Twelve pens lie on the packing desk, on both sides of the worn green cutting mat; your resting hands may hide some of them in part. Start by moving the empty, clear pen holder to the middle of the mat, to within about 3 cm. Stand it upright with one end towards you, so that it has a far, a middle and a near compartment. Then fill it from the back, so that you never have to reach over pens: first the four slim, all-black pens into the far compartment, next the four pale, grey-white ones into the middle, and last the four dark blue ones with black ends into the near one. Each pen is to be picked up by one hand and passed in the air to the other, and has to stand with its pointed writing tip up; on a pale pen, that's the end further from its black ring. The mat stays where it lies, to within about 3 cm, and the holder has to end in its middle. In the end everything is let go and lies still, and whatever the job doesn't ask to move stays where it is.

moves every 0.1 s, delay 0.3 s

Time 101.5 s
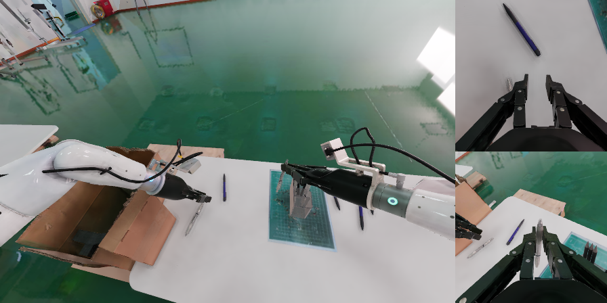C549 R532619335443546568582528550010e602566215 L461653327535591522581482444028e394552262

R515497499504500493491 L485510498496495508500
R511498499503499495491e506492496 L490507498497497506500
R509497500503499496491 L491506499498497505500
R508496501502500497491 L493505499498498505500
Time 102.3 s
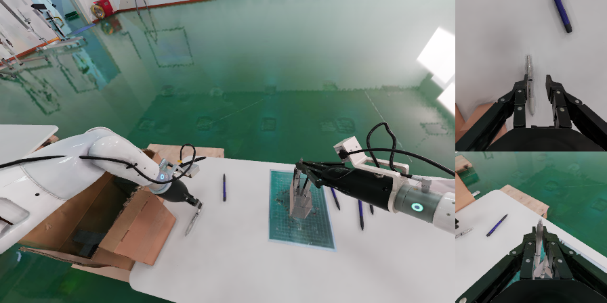C549 R542616334450547572584509553010e608561210 L451660324515598515589493456028e403552270

R505497501502500498491 L495502500499498503500
R503499501 L498501501
hold
hold
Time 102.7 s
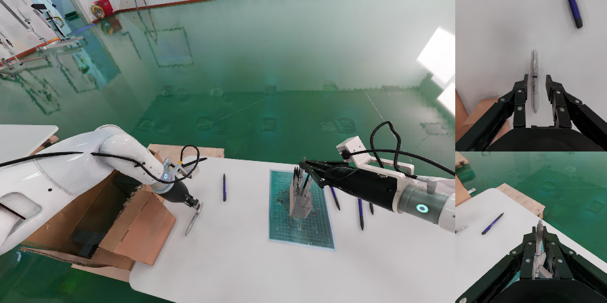C549 R544616334451547574584504553010e609561209 L448662323509599513591497459028e406552272

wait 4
R500513497 L499510503502500499500
R500526495501501501491 L498520504503499499500
R501535494 L497524500
R501535496 L499521500
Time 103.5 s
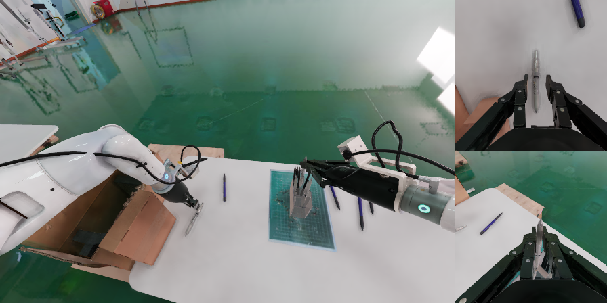C549 R545616335452547574584503553010e608562208 L448663324509599513591498459028e407552272

R501530497 L501517499501500500500
R499530495 L501515498
R500532496 L500513498
R499522497 L500508499
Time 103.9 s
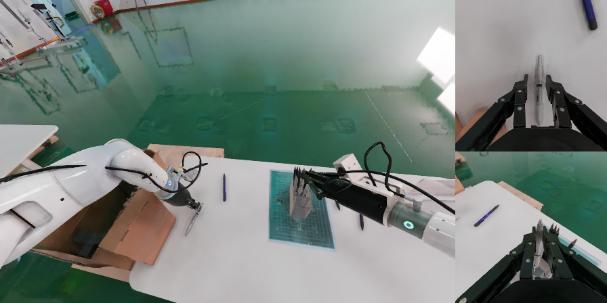C549 R546630333452546575585502553010e604570206 L447671325509598516592498460028e407556270

R498514498 L500505499500500500488
R500512500 L500503499500500500488
R500513497 L500503499500500500475
R499506499 L500502499500500500481
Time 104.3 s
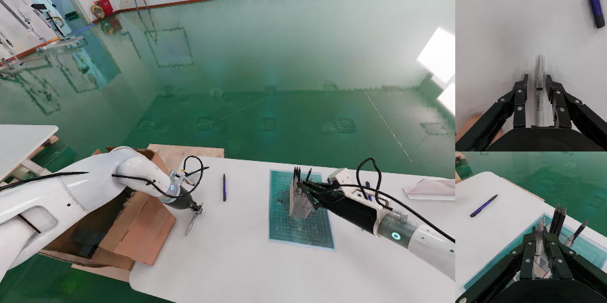C549 R546640331452546575585503553010e599577205 L447675325509598517592498460026e407559269

R500502500501500500523 L500501499500500500490
R499501500500499500523 L500501499499500500490
R502497496500499500518 L500498498499500500490
R505491494501500500505 L500494498
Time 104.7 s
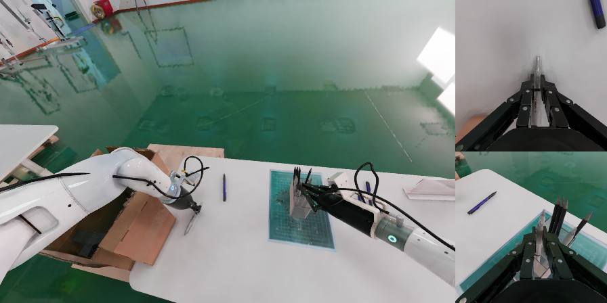C549 R546644331452546575585503553012e597579206 L447675325509598517592499460010e407559269

R510486487503499501500 L501484499500499499490
R513482483505498501500 L500476501499498499490
R509479480508498501500 L510474501497495496490
R501478479511497500500 L521474501496492494490
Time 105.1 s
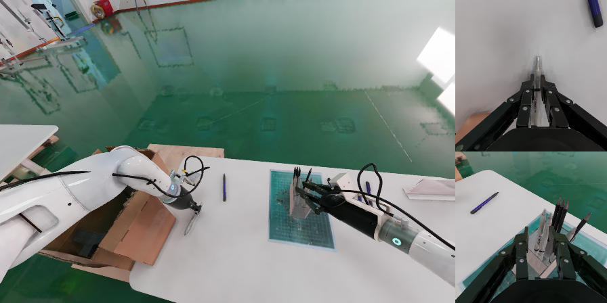C549 R547642328451545575584502554032e598578203 L448674324509598516592498460010e407558270

R495481480511497501500 L528476499495491492490
R493482483511497501500 L532478498494491491490
R492486486509497501500 L526482498495492493490
R490487487509498501500 L528482498495493493490
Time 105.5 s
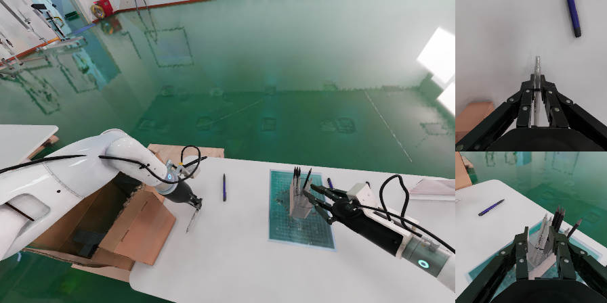C549 R549634320448534578582495557032e599580194 L453664324514598512594491468010e408554272

R488485487511498500500 L530481497494493492490
R485485485512497500500 L533479497494492492490
R492491491507499501500 L521487498496495495490
R491492491506499501500 L520486497496496495490
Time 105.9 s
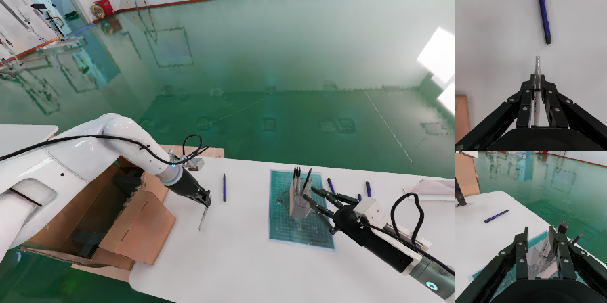C549 R546628314445522580579485559032e595584188 L464656323523597507596479481010e412551275

R487487488510499499500 L525482496494494493490
R483486485512499500500 L533477497494493491490
R489491490508499501500 L521485497496496495490
R489491491507499501500 L520485496496496495490e503489504
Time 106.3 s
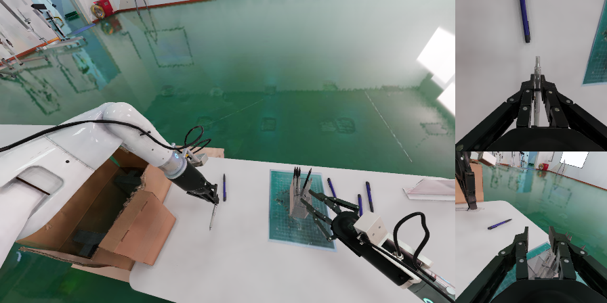C549 R542623309443512581578476558032e591588184 L473650322531595502595470491010e415549277

R486487488510500499500 L525480495494494493490e504488505
R480486485512500500500 L529475497494493492490
R487491490508499501500 L519484497496496495490
R488491491507500501500 L520483496495497494490
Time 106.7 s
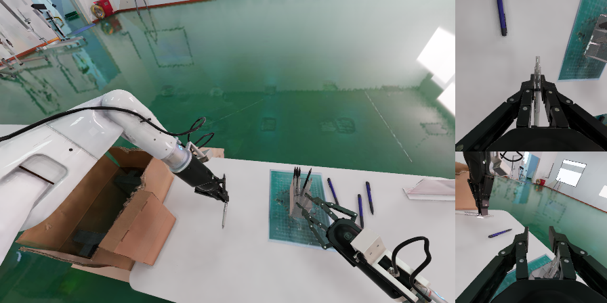C549 R536619305442501581577467555032e586592182 L483643320539592498592461501010e418546279

R486488490510501499500 L523479494493494493490
R480488485511500499500 L529473494493494492490
R488492491507500500500 L519483495495497495490e503490503
R489492492507501500500 L518482496495497495490e504489503
